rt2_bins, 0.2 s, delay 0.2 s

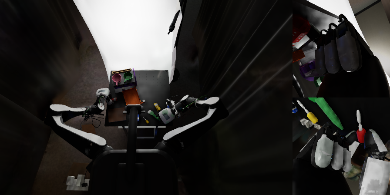R 240 -213 11, -28 -11 -95, 32 -95 2, 14, tips 37 91 68, 37 51 73, 23 74 6, 39 72 -7, 54 70 -19. L 432 195 17, 12 -69 -72, 98 19 -1, 24, tips 34 -99 75, 36 -48 76, 19 -74 13, 34 -73 -1, 48 -73 -14. Camera -162 -47 1163, 46 -2 -89, -7 -100 -1

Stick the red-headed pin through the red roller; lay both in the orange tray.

0 133 148 160 156 143 84 255 128 128 128 128 128 128 128 128 128 128 128 128 128 128 128 112 99 149 98 155 142 255 128 128 128 128 128 128 128 128 128 128 128 128 128 128 128
